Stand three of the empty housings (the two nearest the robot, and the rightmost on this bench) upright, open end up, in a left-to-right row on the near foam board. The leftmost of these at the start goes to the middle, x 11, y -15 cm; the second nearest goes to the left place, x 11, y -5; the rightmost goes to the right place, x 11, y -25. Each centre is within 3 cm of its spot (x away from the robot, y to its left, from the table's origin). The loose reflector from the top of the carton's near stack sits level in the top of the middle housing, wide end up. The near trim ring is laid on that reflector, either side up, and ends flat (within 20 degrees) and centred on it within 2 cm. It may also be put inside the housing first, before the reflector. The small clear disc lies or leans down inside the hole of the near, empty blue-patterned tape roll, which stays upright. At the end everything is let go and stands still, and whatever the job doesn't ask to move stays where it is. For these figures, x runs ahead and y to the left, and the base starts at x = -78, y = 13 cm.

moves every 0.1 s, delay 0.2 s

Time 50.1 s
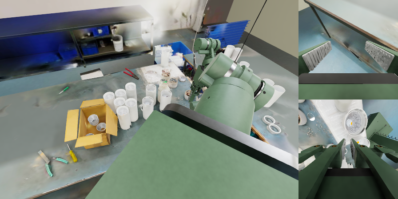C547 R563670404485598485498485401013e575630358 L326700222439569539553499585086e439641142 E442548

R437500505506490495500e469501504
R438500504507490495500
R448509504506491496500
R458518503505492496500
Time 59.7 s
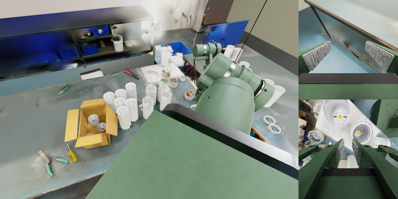C547 R580672409500600500436500423023e573633354 L326700222439569539553499585086e439641142 E442548

R507503544500534501500
R506508540500534500500
R504514536500532500500
R505519531500531501500
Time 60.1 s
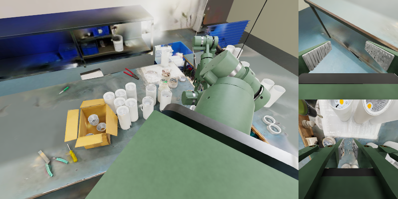C547 R584673430501600500405501467023e567625368 L326700222439569539553499585086e439641142 E442548

R504536526500517501500
R503551523e500496505
R503557511e501501499
R500559502
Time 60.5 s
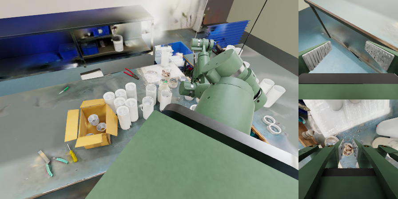C547 R586687443500600501400500501023e564621375 L326700222439569539553499585086e439641142 E442548

R500554498
R500547498
R500533498
R500521498
